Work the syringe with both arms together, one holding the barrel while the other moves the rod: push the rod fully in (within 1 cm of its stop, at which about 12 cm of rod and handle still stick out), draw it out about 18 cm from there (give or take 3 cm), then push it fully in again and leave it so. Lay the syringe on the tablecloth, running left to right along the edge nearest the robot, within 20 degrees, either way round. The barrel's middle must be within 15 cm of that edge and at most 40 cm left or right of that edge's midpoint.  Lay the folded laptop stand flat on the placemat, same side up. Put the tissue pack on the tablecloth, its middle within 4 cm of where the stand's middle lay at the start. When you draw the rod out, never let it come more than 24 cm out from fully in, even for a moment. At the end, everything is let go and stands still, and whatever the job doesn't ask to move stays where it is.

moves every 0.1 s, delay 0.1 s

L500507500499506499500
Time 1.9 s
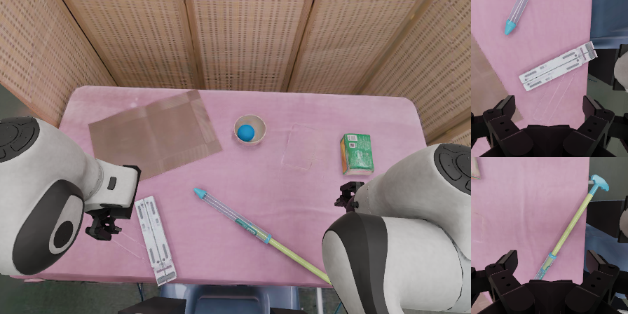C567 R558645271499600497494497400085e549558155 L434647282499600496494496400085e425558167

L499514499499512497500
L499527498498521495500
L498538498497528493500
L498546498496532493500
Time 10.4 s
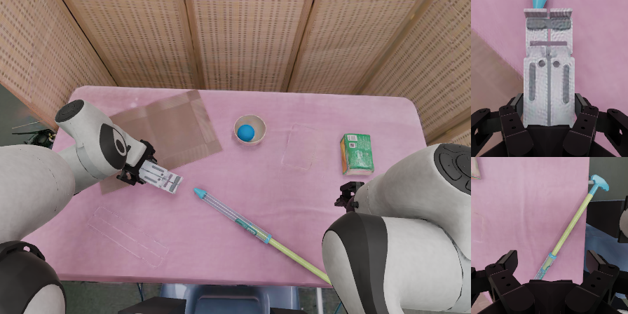C567 R558645271499600497494497400085e549558155 L428698324522597493460502409061e433560240

L498495550497481498490
L498494551497480498490
L498494552497480498490
L499493551497481498490
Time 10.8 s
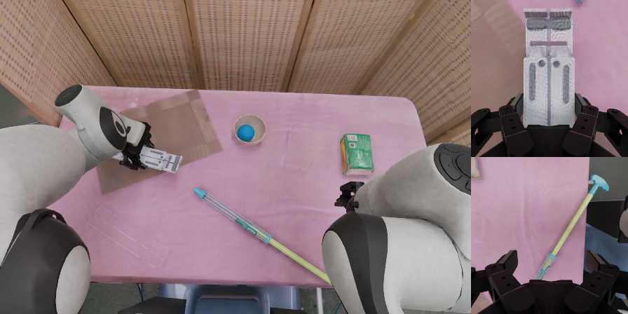C567 R558645271499600497494497400085e549558155 L426698337523597497477502403061e434565248

L499496552498479498490
L499499553498476498490
L501499540498482498490
L503508533498488498490
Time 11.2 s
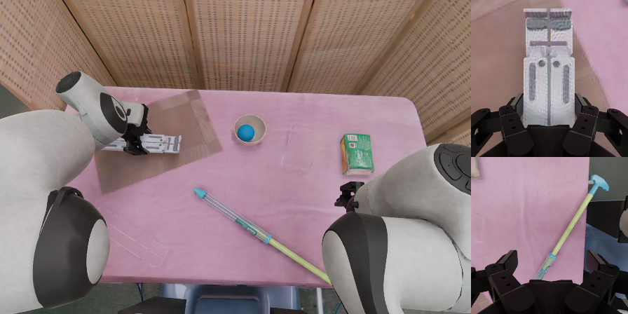C567 R558645271499600497494497400085e549558155 L424699351523597502497502400061e435571256

L504515527498493498490
L505512522498495498490
L505514517498496498490
L506512514499497498490
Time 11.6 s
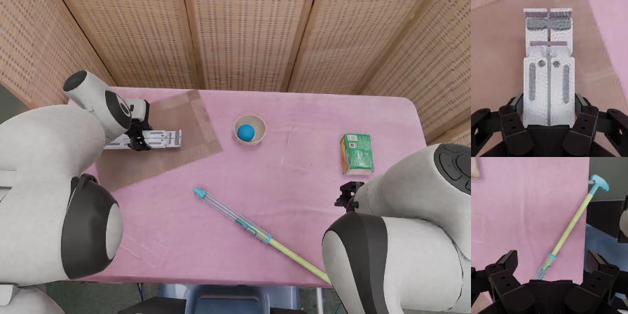C567 R558645271499600497494497400085e549558155 L423706356524597502503501400061e435577261

L507509512
L507506511
L506503511
L506501511
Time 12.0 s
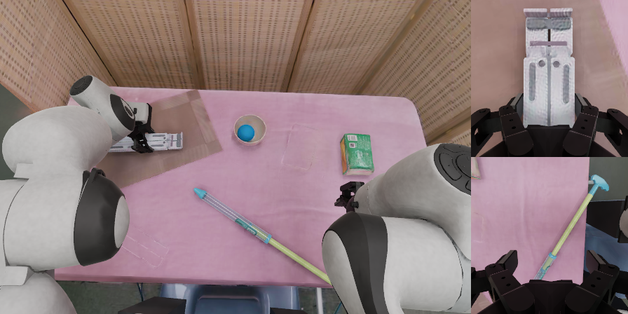C567 R558645271499600497494497400085e549558155 L423712356524597500505499400061e435581265

L505499511
L505499512
L505499512
L505500511
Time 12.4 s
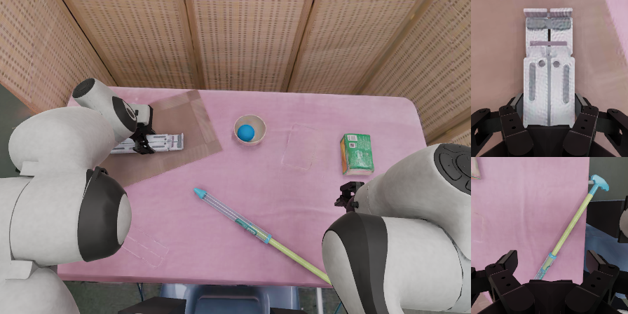C567 R558645271499600497494497400085e549558155 L423714357524597500505499400061e435582266

L505500510
L505500510
L505500510
L505500510
L505500510
L505500510
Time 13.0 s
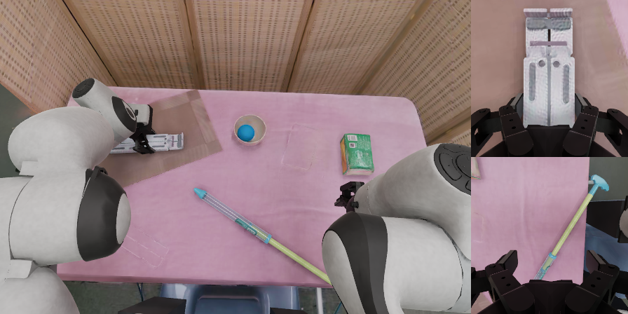C567 R558645271499600497494497400085e549558155 L423714357525597501506499400061e435582266

L505500508
L504500506
L503500503
hold
